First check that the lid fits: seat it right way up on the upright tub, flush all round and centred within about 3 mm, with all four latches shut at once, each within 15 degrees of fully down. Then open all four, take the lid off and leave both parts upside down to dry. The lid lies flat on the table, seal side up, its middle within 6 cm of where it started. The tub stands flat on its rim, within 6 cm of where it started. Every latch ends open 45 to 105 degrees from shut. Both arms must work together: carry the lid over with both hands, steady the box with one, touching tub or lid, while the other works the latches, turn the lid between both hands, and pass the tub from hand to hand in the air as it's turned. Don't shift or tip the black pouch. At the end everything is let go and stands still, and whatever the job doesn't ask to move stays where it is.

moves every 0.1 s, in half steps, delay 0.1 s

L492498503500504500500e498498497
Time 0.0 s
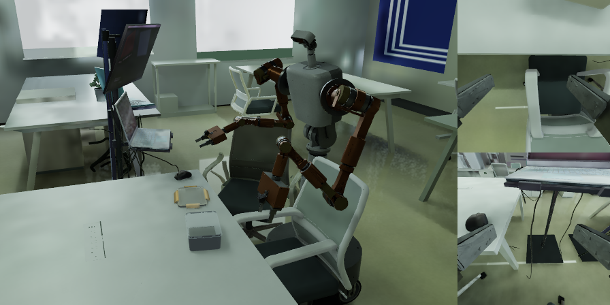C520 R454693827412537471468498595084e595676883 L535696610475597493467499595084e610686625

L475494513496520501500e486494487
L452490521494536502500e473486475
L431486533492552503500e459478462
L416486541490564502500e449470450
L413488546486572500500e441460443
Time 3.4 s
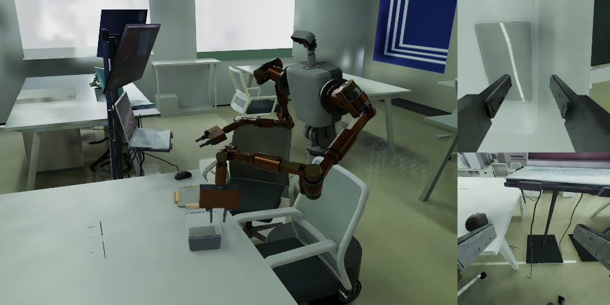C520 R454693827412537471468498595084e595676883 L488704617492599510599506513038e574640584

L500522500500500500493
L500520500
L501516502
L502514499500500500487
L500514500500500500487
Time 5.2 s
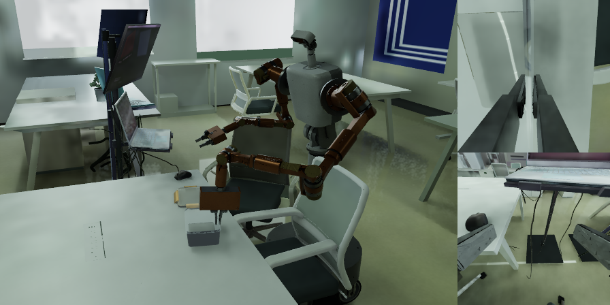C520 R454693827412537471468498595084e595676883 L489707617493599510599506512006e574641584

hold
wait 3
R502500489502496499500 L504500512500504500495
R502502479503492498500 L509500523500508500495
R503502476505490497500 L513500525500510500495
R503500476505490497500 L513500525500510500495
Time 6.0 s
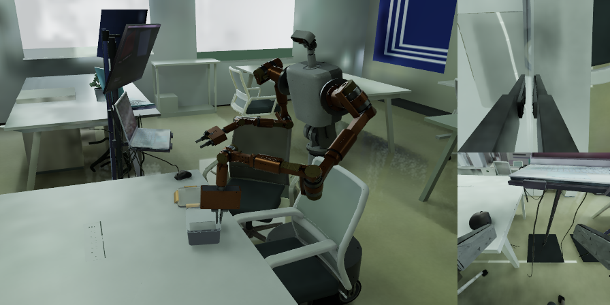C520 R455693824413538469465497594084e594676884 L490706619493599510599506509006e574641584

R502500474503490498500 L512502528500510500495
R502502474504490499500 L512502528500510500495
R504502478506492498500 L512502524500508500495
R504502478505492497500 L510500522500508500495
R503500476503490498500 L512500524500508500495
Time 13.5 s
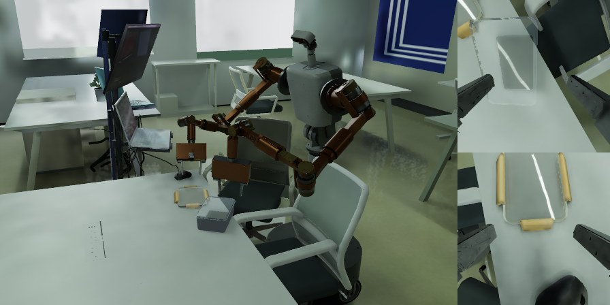C520 R452705738502585448400497492084e497672840 L501687646496599513597507477084e568639588

R498500494
R498500494e504500485
R499502496500498500500e507502485
R499502496
R499502496502498499500
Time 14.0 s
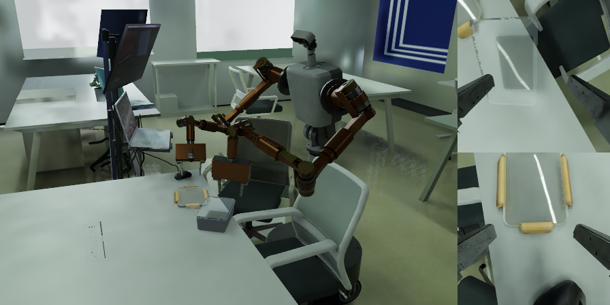C520 R452705737503586449401498490084e497671837 L501687646496599513597507477084e568639588

R499500496
R498500494500498500500
R498500494500496500500
R499500496
R499500496502498499500
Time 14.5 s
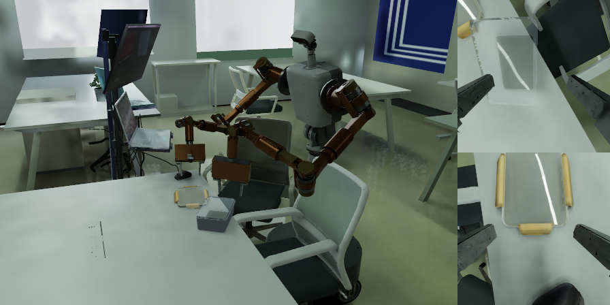C520 R451705736505586449401498488084e496671835 L501687646496599513597507477084e568639588

R499502496
R499500496e506502484
Re506502488
hold
hold
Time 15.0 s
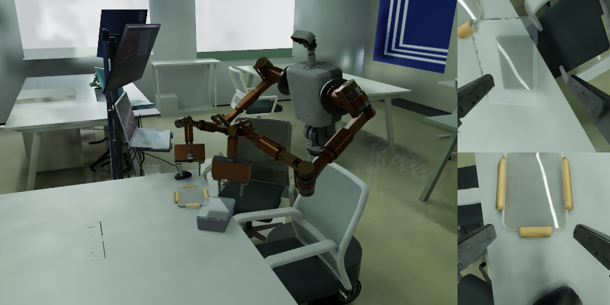C520 R451705734505586450401499487084e496670833 L501687646496599513597507477084e568639588

hold
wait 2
L491504508502500499500e493500507
L473512528508494497500e478500520
L449522557514488495500e461500539
L430528585517484493500e445500560
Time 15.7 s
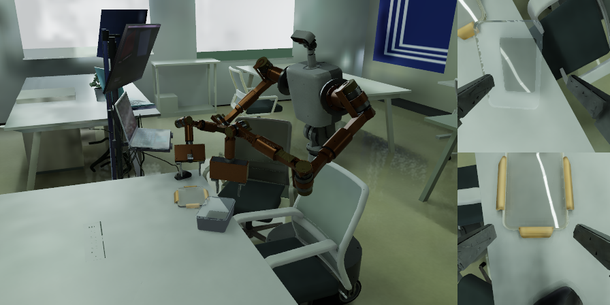C520 R451705734506586450401499487084e496670833 L498689650497599516598506480084e565639591

L415530603517480493500e433496576
L407530611520476494500e431492587
L404528615518474495500e433488590
L407524608517474496500e437484592
L415518598513476498500e447482588
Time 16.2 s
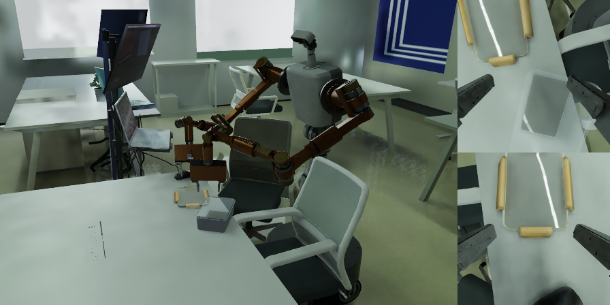C520 R451705734506586450401499487084e496670833 L473698679497594533600501505084e548637612

L429512581510478498500e457482578
L446508559507484500500e469484560
L466504536503490501500e482490537
L487500514e491494516
L498498504
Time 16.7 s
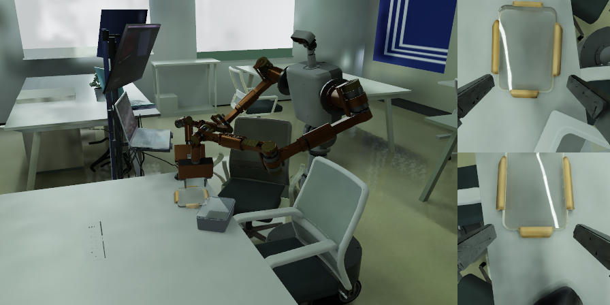C520 R451705734506586450401499487084e496670833 L461700692494593537598500517084e540634626

hold
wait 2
R496528501500498500500
R494554502
R497566502
R498566501
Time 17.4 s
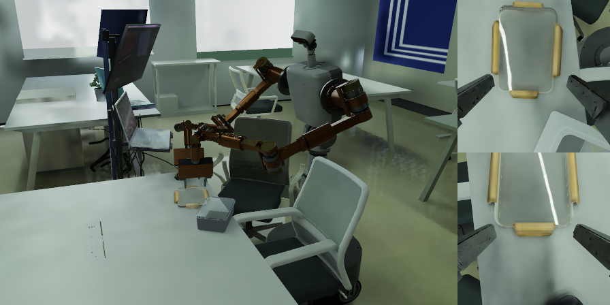C520 R450714735506586450401499486084e498671834 L461700692494593537598500518084e540633626

R501544502
R503524501
R502514499
R500508500
R500502500499498498474
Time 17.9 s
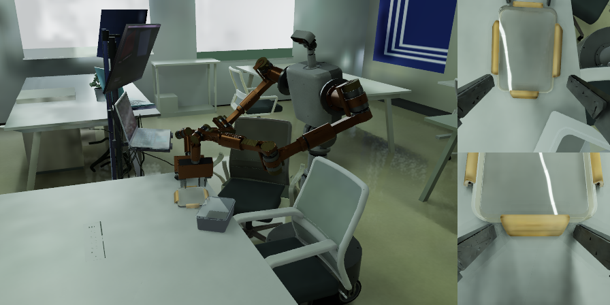C520 R450720735506586450401499486084e500673834 L461700692494593537598500518084e540633626

R500502500500498500474e506502491
R499502498500500500490e506502491
R499502498500500500494
R500502500500500500494
R500500500500500500495
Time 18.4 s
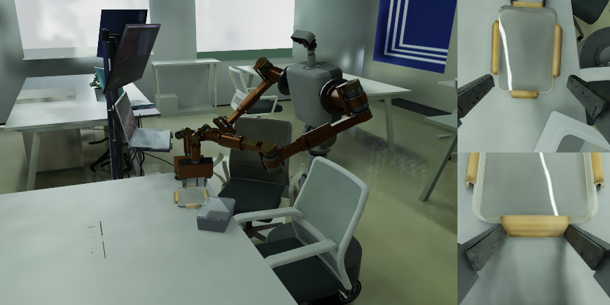C520 R450720735507586450401500485064e500673833 L461700692494593537598500518084e540633626

R501498519500498500505
R501494533
R504496531
R501500526502498499500
R500502522
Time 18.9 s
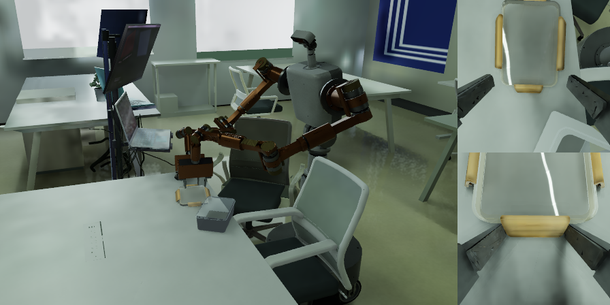C520 R451720740508586450401500483064e501674837 L461700692494593537598500518084e540633626

R501500519
R501502516500498500500
R502502513
R501500512
R501502512
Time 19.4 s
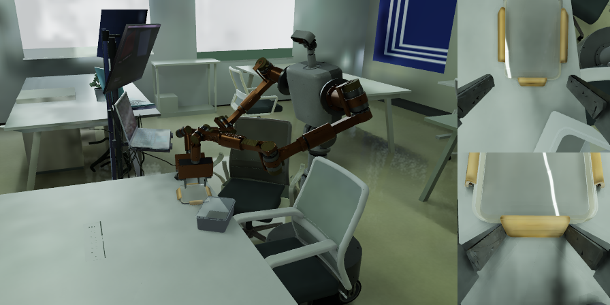C520 R452720743509586450402500482064e501675840 L461700692494593537598500518084e540633626

R499502513
R500502510
hold
hold
hold
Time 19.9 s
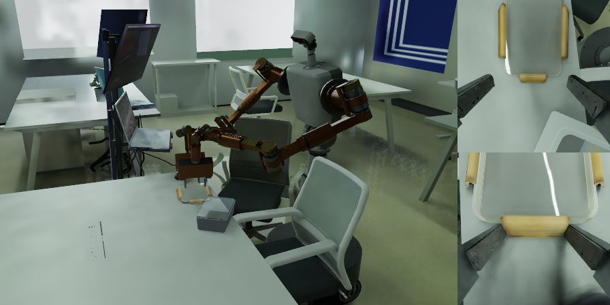C520 R452720745509586450402500482064e502675842 L461700692494593537598500518084e540634626

hold
L502512499
L501524497
L501528497
L503530498
L503530498
L502530496
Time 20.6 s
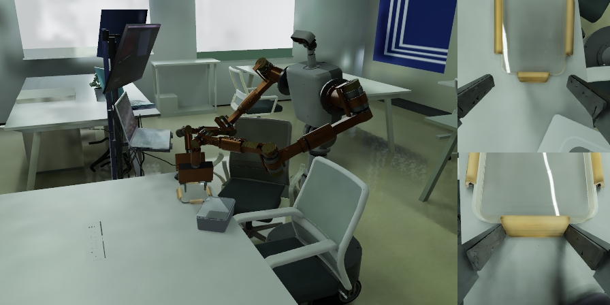C520 R452720745509586450402500482064e502675842 L461705691493593537598500518084e541636627

L502522496502502499500
L502522499
L502526499
L502528499
L502530499
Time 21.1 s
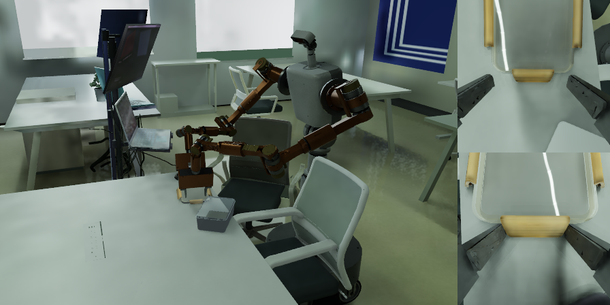C520 R452720745509586450402500482064e502675842 L461712690494592538598499517084e542638629

L503530501
L503528501
L502520499
L500516500
L500516500
